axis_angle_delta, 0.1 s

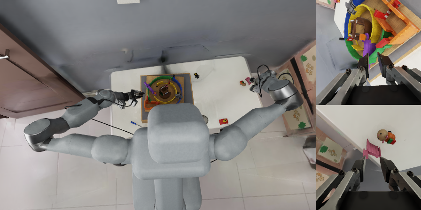R 500 -704 97, 42 -24 -87, 50 86 1, 32. L 398 136 198, 34 -66 -67, -54 44 -71, 17. Camera -43 50 1316, 31 -1 -95, -5 -100 0

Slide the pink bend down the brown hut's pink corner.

right position: 0.3 -1.1 -0.4; rotation: -0.43 -0.38 0.82 0.4
left position: 0.0 0.0 0.0; rotation: 0.05 -0.37 -0.93 0.1; gripper: 1.9
